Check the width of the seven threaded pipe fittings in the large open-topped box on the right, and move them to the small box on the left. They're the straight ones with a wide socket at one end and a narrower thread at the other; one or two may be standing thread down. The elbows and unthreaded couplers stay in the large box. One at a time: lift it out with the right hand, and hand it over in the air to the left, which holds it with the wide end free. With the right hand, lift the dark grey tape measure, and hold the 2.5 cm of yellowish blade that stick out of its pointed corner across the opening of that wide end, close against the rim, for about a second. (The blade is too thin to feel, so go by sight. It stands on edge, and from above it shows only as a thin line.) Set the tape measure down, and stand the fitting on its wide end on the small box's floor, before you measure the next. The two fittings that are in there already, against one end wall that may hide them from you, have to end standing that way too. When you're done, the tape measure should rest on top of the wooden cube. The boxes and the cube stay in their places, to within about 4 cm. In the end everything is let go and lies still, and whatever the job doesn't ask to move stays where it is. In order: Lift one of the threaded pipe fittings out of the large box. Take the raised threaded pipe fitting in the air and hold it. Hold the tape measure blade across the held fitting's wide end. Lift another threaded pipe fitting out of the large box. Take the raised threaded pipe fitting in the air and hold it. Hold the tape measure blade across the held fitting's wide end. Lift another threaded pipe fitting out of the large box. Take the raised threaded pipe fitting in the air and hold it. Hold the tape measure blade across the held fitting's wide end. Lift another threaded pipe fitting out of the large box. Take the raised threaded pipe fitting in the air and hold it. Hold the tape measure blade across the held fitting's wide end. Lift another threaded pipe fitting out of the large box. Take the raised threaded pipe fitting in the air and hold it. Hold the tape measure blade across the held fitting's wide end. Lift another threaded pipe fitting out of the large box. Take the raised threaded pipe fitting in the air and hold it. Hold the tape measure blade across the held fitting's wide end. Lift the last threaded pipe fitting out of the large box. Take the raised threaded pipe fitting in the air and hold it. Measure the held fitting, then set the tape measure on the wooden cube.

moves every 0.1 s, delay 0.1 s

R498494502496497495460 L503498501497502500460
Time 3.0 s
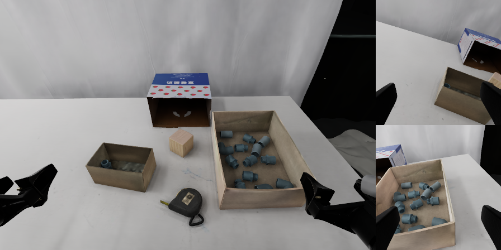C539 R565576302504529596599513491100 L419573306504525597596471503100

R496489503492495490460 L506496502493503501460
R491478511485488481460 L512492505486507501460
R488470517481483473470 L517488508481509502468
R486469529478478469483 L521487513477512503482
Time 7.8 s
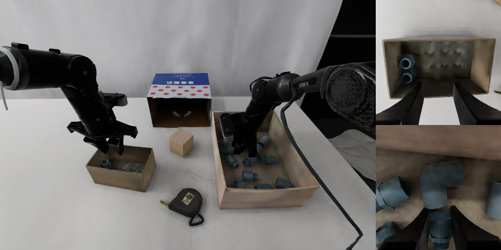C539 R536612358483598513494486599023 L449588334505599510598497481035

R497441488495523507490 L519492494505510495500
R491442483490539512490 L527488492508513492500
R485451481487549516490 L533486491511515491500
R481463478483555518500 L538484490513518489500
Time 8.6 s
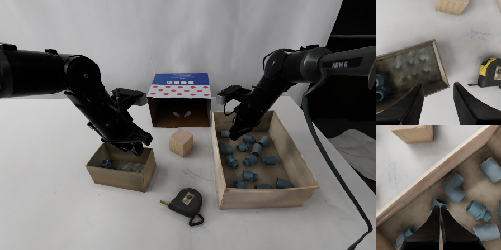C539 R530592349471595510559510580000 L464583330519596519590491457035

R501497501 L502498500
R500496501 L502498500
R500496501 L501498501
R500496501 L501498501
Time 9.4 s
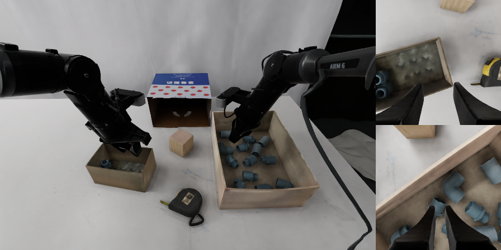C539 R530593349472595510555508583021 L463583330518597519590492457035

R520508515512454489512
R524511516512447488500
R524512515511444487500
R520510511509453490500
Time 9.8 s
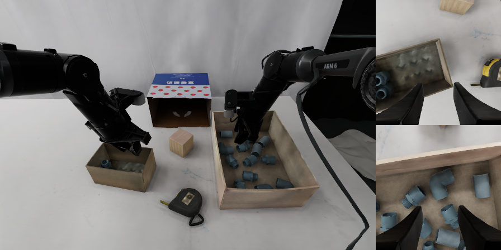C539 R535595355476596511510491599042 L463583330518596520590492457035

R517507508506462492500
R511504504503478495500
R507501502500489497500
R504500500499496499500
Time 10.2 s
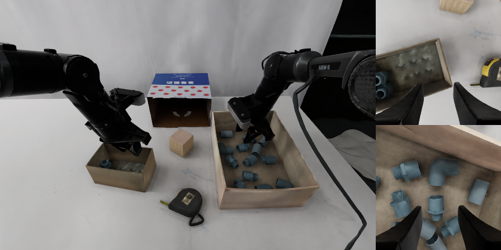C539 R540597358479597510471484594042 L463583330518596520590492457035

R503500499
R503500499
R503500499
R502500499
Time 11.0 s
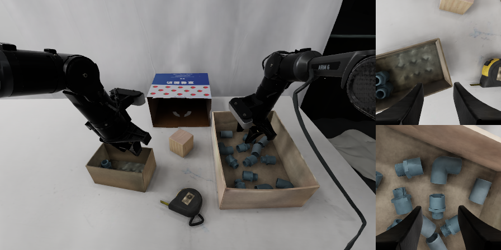C539 R540597358480598509469485594042 L463583330518596520590492457035

R500510501
R499520501
R497532501
R496541501500500500500
R494537501
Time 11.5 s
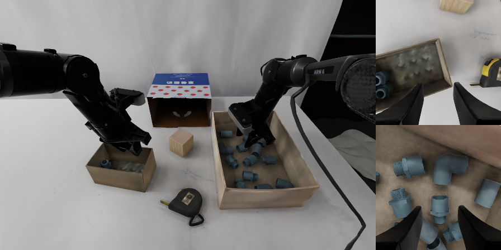C539 R541604358480598507468487594042 L463583330518596520590492457035

R493530501
R493517501
R495508500
R495504499
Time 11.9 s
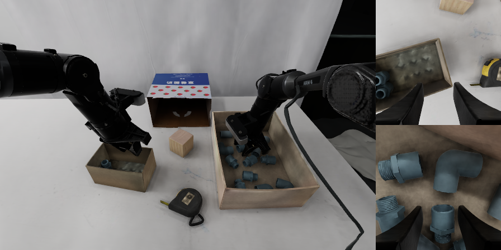C539 R540612358481598507468487594042 L463583330518596520590492457035

R495503499
R496502499
R496502499
R497502499500500500460
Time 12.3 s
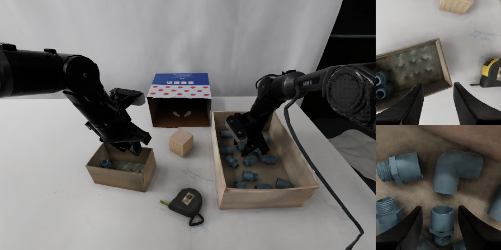C539 R540613358480598507468487594042 L463583330518596520590492457035

R498501499500500500460
R499500500500500500473
R500500500500500500478
R500500500500500500478
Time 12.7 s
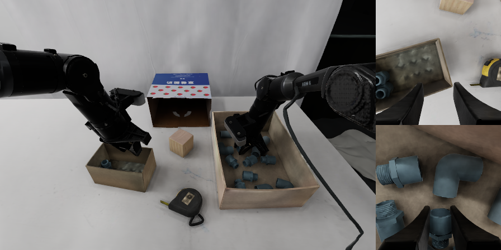C539 R539613358480598507468487594023 L463583330518596520590492457035

R500500500500500500478
R501489500 L503499499501501499500
R502477499 L505498498502503499500
R498456494497515504490 L510496497503505498500
R495438489494529507490 L514495496504507497500
R488442484489546511490 L518493495506508496500
R483454480485555513490 L521492495508510495500
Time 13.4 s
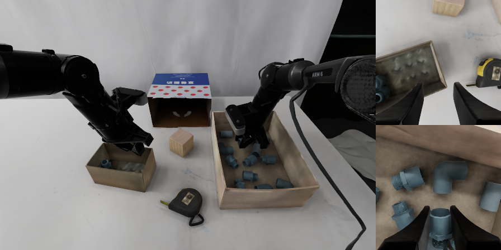C539 R538601356478597508486489598023 L466582329522595522587491452035

R479467478481560515490 L525489494510512495500
R477475475477561516490 L529488493511513494500
R476478474475560516490 L531487492512514494500
R475479474474559516490 L532486492513514494500
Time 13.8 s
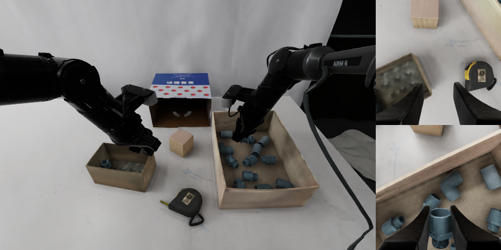C539 R531590349468595507551511585023 L474579327531591529580492440035

R475480474472558515490 L533485492514514494500
R475480475471558515490 L533485492515514494500
R475482476469557515490 L533485492516514495500
R475483476468556515490 L532485493516514495500
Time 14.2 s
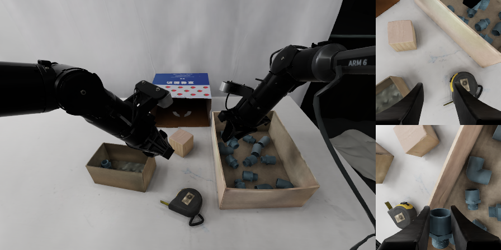C539 R522585341457590503587540528023 L485574324542583536569496428035

R476485477466555515490 L529486494516513496500
R476485477465554515490 L527486495516511497500
R477487479464553515490 L524488495514509498500
R477488480463552514490 L521489496512508497500
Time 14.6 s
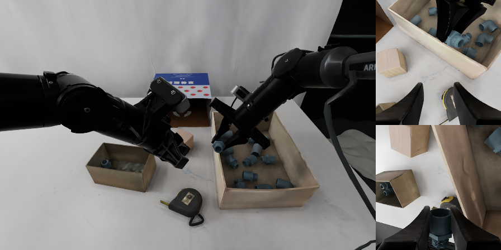C539 R514581332445584499575549456023 L495570322552575542558506419035

R481490484468542512490 L515492497509506498500
R485491488474533510490 L511494498507504498500
R491493494485519506490 L507496499505502499500
R496494498494510503490 L504498501
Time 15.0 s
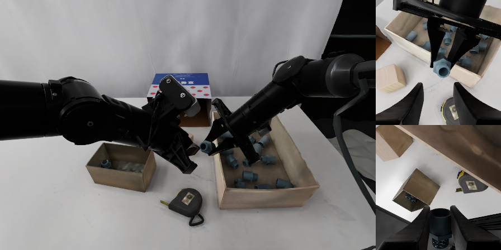C539 R508579327436577499540532414023 L500568320556569545553512416035

R499495500499504501490 L502499501
R499496500
R499496500
R500496500
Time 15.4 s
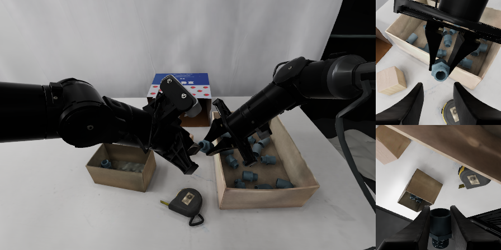C539 R507578327435576500534529411023 L500567321556568546553513416035

R500497500
R500498500
hold
hold
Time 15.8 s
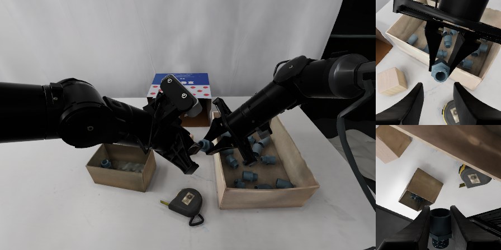C539 R507577327435576501534530411023 L501567321557568547553514416035

hold
L507507503498500502500
L513514507497501503500
L516518510497501503500
L515519511
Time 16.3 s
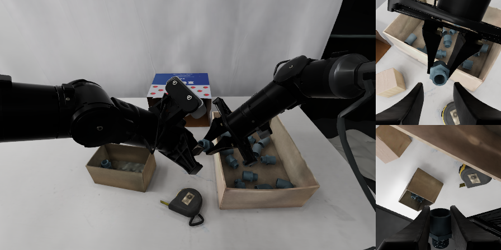C539 R507577327435576501534530411023 L503570322556570546552513416035

L510511508
L507503505
L504499504
L503498503
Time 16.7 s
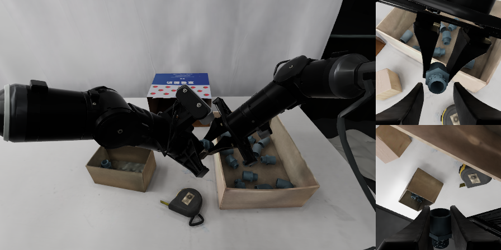C539 R507577327435576501534530411023 L505574323554571544551513415035

L503499503
L502499503
L502499502500499499466
L501499501500499499466
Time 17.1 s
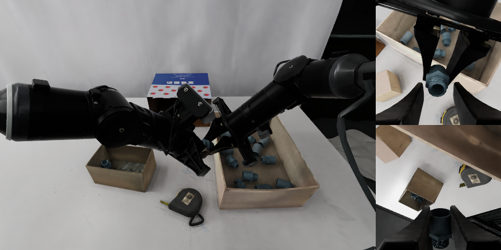C539 R507577327435576501534530411023 L506574324555571544551513415027

L501500501500500500481
L501500500500500499483
L500500501500500500483
L500500501500500500483
R500500501500500500522
R500500500500500500522
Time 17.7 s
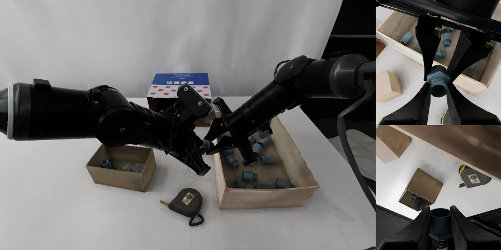C539 R507577327435576501534530411025 L506574324555571544551513415019

R499500500500500500517
hold
hold
hold
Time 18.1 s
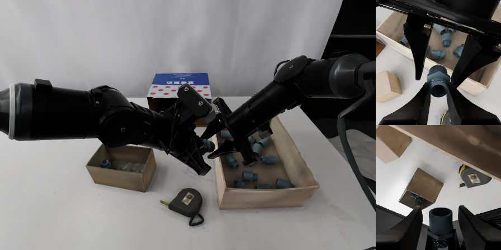C539 R507577327435576501533529410043 L506574324555571544552513415019

hold
R507491500
R515483499
R519460500506504500540
R520442498511508500540
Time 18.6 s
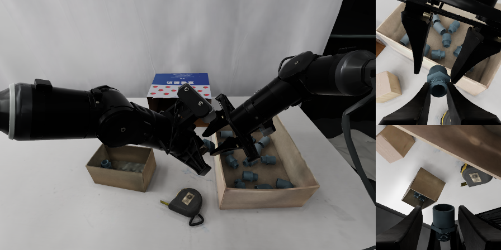C539 R509574328434575503532531411051 L506574324555571544551513415019

R514427496518513501538 L494491499498495496490
R509421495523516501519 L489483498496491492490
R510457479526497490507 L479467496491483484490
R513494466528478478500 L469455496488477478490
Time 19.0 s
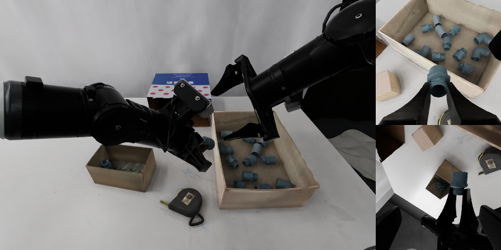C539 R513551325435572526521550416095 L505570324557568546557508418019

R513525459526462468500 L463448495484474473490
R511539459524456464500 L460445494481472470490
R506541466522452464500 L461448493480474469490
R503541471520450465500 L462450492480476469490
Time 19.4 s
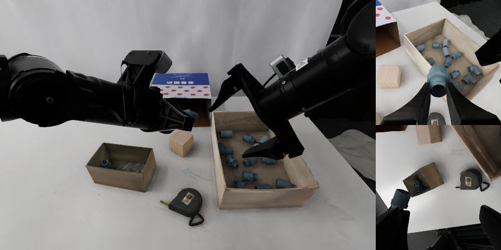C539 R515555312448581526564557449095 L495551323562557554575476439019

R497539480518448467500 L469462493483481476490
R493539487516447469500 L476472494486486481490
R487540495514445470500 L486485496491492489490
R483539501512444472500 L492493497496497495490
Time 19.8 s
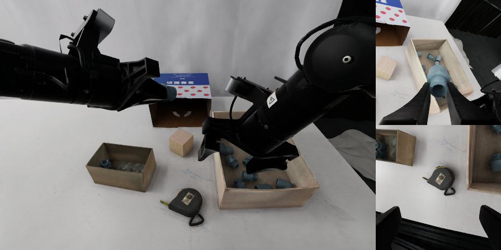C539 R513567304465592517594534508095 L485538322565549558575446462019

R474538511510442474500 L496497498
R468537518508441476500 L497498498
R465544522505444478500 L497498498
R466552523502447480500 L498498498
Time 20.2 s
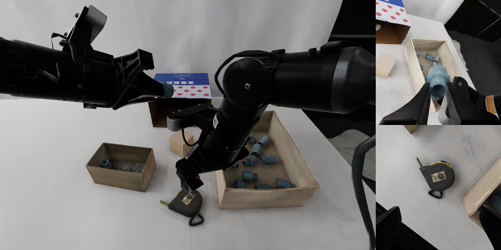C539 R504580307483598509574507567095 L485537322565549558574443465019

R479551516501464486500 L498499499
R491547509500479492500
R498528505501491496500
R501515504501496498500
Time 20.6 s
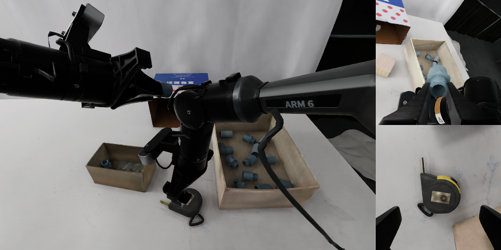C539 R497595311493600504545500589095 L484537321565548558574443464019

R502507502501497498500
R503506501501498498500
R504506501
R504506501
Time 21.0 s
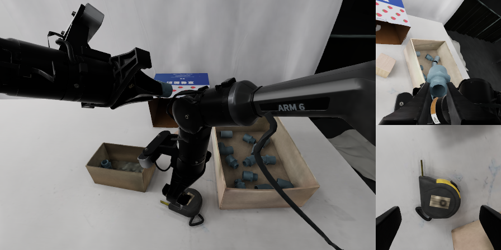C539 R496597312493600504544499590095 L484536321565549558574443464019

R503504500
R502503500
hold
hold
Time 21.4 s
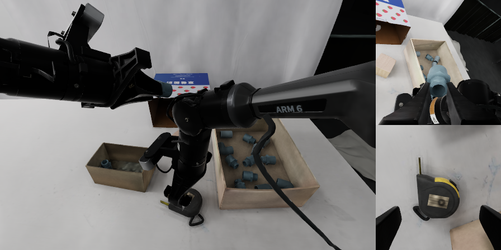C539 R497598312495600505543498590095 L484536321565549558574443464019

hold
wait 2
R501509500
R501518499500501500500
R501529500
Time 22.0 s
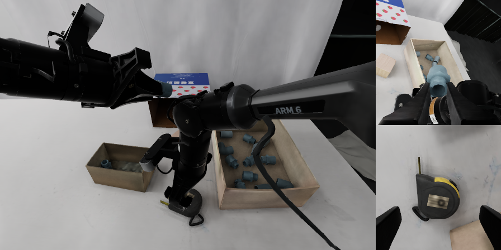C539 R497600312495600505542498591095 L484536321565549558574443464019

R500536500
R499532501
R498525501
R497513501
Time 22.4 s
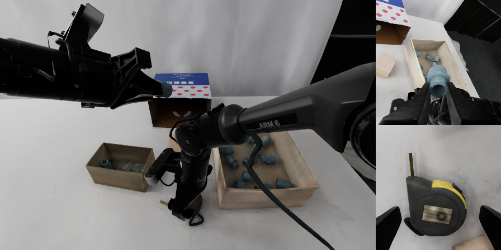C539 R498611312496600505542497590095 L484536321565549558574443464019

R497505500
R498501499
hold
hold
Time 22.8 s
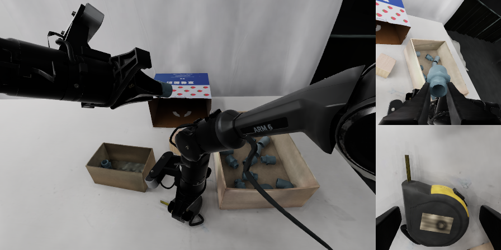C539 R498613312496600505542497591095 L484536321565549558574443464019

hold
R499499499499502501460
R499499499499501501460
R500500500499501501460
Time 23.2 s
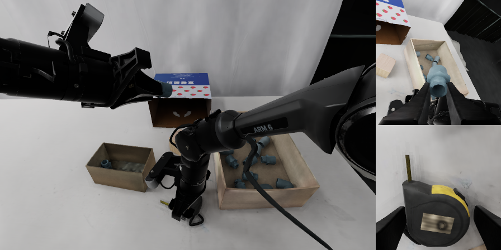C539 R498613312495600505543497590074 L484537321565549558574443464019

R501500501500501500460
R501499501500501500460
R501500501500501500460
R502486501500501501490
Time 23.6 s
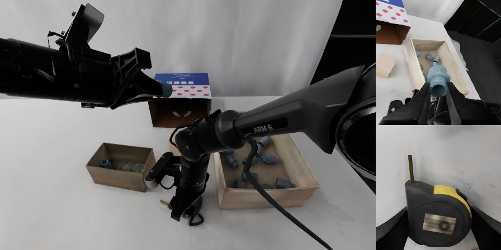C539 R497613311495600505543498590067 L484537321565549558574443464019

R504473501500502502490
R517450501501509511490
R528431501502514519490
R529418505501519527490
R524413509501521531490
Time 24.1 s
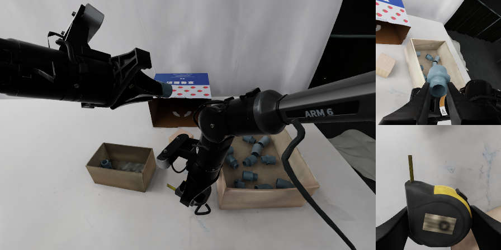C539 R504598313482598508554503584067 L484537321565549558574443464019

R510411515499521534490
R500410520497520535490
R487416523497516533490
R478420525497513530490
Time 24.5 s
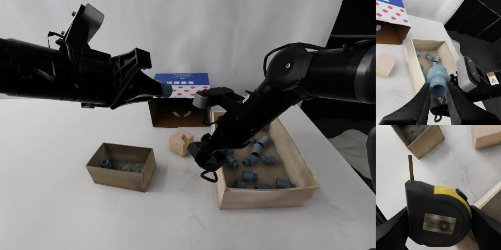C539 R508572318452587513569528567067 L484537321565549558574443464019

R475439512499507521490
R476455499499504513490
R484475494499501506490
R490483494500500504490
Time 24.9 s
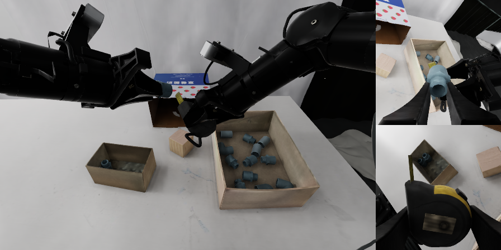C539 R502556323437575518568544558068 L484537321565549558574443464019

R494485496502498503490
R496486498502499502490
R496486498502499502490
R496485498502499503490
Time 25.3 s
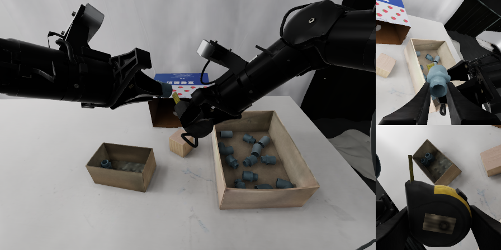C539 R501556322436575517568545557068 L484537321565549558574443464019

R496488498502499502490
R497492498
R498496499
hold
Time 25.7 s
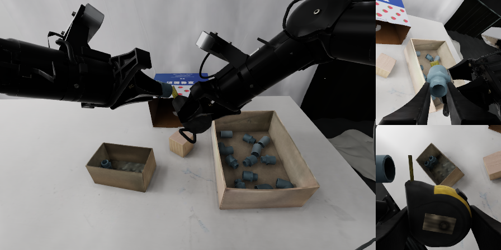C539 R500553322435574518567545559068 L484537321565549558574443464019

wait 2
R496497495500499501490
R493493489500498502490
R494494491
R497497494
hold
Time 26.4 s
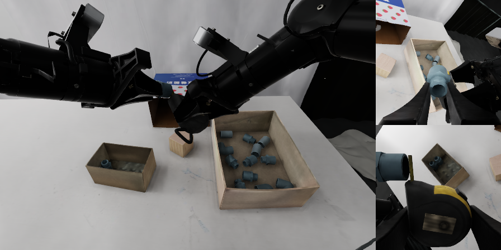C539 R498550320433573517565546560068 L484537321565549558574443464019

hold
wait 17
R507507506500500499490
R515515511500499498490
R521536501502495489490
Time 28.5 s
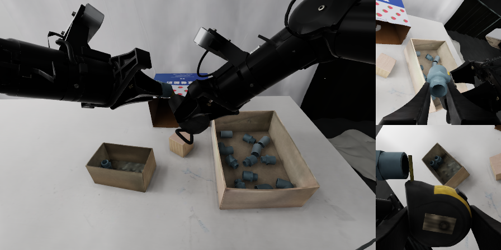C539 R499551320433573517565546560068 L484537321565549558574443464019

R523554488504490481490
R518570480505485473490
R514574480507483470490
R504575486507481469490
